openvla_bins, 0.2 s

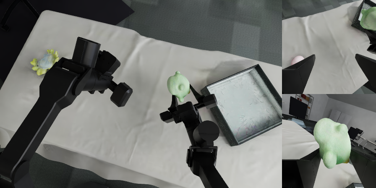R 141 -14 704, -24 -89 40, 88 -37 -30, 51. L -74 -40 664, 48 -3 88, 73 58 -37, 86. Camera 844, 0 -33 -94

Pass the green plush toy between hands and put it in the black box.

160 111 139 112 124 144 30 95 104 148 143 119 121 255
